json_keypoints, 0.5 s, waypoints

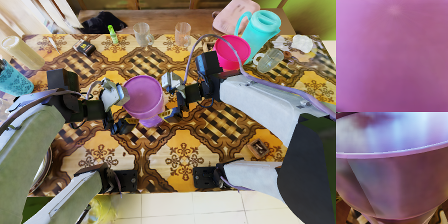R 243 9 142, -4 92 -38, 100 3 -5, 94. L 222 108 142, 28 -78 -55, -93 -37 5, 94. Camera 30 3 574, 37 -4 -93, -4 -100 2
{"right": {"points": [248.8, -102.2, 187.1, 186.3, 7.0, 144.3, 300.5, 10.3, 138.9]}, "left": {"points": [188.1, 201.7, 208.1, 169.2, 86.6, 144.4, 275.3, 129.1, 138.9]}}

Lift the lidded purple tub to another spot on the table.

{"right": {"points": [318.5, -29.3, 196.3, 248.1, 76.3, 157.0, 361.7, 89.8, 156.0]}, "left": {"points": [245.1, 254.3, 216.6, 229.8, 135.5, 159.1, 336.2, 177.5, 157.8]}}
